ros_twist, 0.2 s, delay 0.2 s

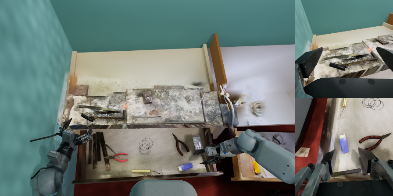R 310 -227 -73, -8 58 -81, 98 18 3, 46. L 423 339 164, 94 -24 -26, -25 -97 -1, 101. Camera 29 27 1190, 45 2 -89, 1 -100 -1

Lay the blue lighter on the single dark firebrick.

right_twist: {linear: {x: -0.021, y: 0.034, z: -0.095}, angular: {x: -0.05, y: 0.02, z: 0.20}}
right_gripper: {position: 0.046}
left_twist: {linear: {x: 0.000, y: 0.000, z: 0.000}, angular: {x: 0.00, y: 0.00, z: 0.00}}
left_gripper: {position: 0.101}
